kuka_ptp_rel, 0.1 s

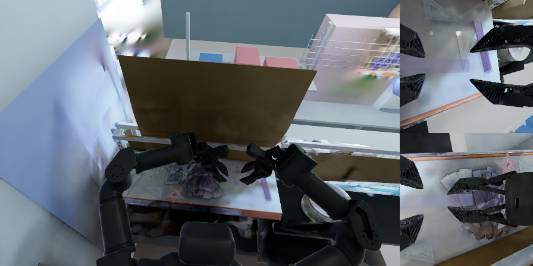R joints -105 -62 80 -114 -51 62 62, 452 -165 145, 9 49 -87, 98 -18 0, 42. L joints -109 26 -100 -90 68 36 -46, 464 -92 94, -10 -63 -77, -99 16 0, 27. Camera -62 17 1029, 65 4 -76, 10 -100 3

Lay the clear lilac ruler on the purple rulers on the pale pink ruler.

R: PTP_REL {A1 0.02, A2 -0.10, A3 -0.03, A4 -0.03, A5 -0.10, A6 0.06, A7 -0.11}
R: GRIP(42.6)
L: PTP_REL {A1 0.03, A2 0.21, A3 0.03, A4 -0.23, A5 0.06, A6 0.11, A7 0.28}
L: GRIP(15.6)
